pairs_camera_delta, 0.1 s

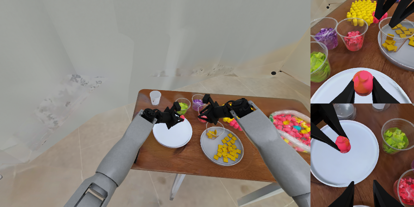R 241 61 809, -60 19 78, 54 -63 56, 25. L 142 83 846, 85 9 52, 30 73 -62, 22. Base. Camera 819, 0 -66 -75

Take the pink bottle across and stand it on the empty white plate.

R: position x=+34 y=+0 z=+5 rotation rx=-0.1 ry=+1.4 rz=+1.0 grip=+1 | L: position x=-17 y=+1 z=+5 rotation rx=-0.4 ry=-3.6 rz=-4.2 grip=-4 | base forward=+0 left=+0 turn_left=+0.0
